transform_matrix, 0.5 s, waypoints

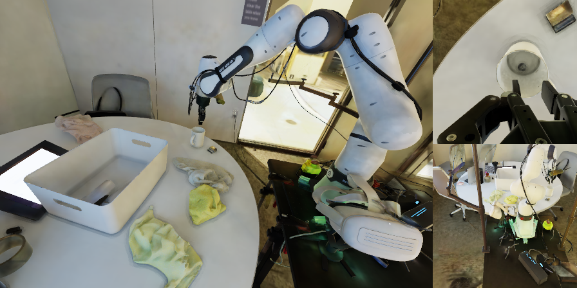R 621 -346 169, 6 -14 -99, -30 94 -15, 32. Camera 454 548 594, 5 -85 -53, -98 -15 14
matrix: -0.952 -0.300 0.057 0.621 -0.305 0.942 -0.139 -0.346 -0.011 -0.150 -0.989 0.169; gripper: 0.032

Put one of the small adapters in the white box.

matrix: -0.963 -0.243 0.114 0.509 -0.267 0.831 -0.488 -0.177 0.024 -0.500 -0.866 0.261; gripper: 0.031
